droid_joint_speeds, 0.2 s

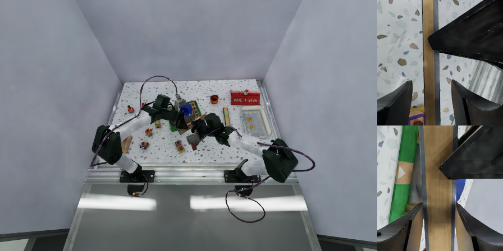R joints 44 70 37 2 -19 -88, 258 -29 148, 37 79 -49, 41 33 85, 31. L joints -32 88 63 -24 40 -2, 255 18 156, 10 -82 -56, -74 -44 51, 38. Camera -208 -47 932, 51 5 -86, 1 -100 -5

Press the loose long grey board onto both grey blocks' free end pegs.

[0.00, 0.00, 0.00, 0.00, 0.00, 0.00, 1.00, -0.01, 0.02, 0.02, -0.01, 0.00, 0.00, 1.00]
